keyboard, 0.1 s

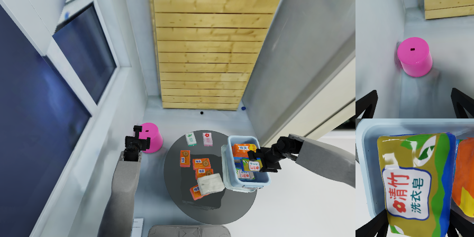R 411 718 268, -14 99 0, 6 0 100, 65. L -235 741 434, -8 62 78, 99 15 -1, 89. Base. Camera 942, -1 78 62, 100 1 0

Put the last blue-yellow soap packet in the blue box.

R> f3 w3 x22
